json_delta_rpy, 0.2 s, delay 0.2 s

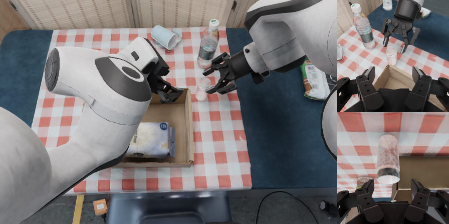R 543 -158 119, -4 72 -70, -100 -4 3, 65. L 469 -26 246, 35 -61 -71, -86 -50 0, 65. Camera 147 -2 765, 40 -2 -92, -3 -100 1

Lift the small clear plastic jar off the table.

{"right": {"position": {"x": 0.2, "y": -0.1, "z": 0.4}, "rotation": {"roll": -0.1, "pitch": -0.3, "yaw": 0.1}, "grip": 0.30}}
